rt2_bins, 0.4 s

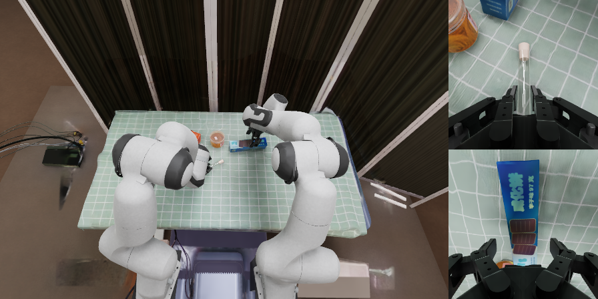R 629 -129 82, -5 31 -95, -99 -16 0, 78. L 482 82 24, 26 -43 -87, -86 -51 -1, 19. Camera -113 -8 1181, 52 1 -85, 6 -100 2

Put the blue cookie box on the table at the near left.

0 128 126 102 127 129 134 21 128 128 136 128 128 128 22
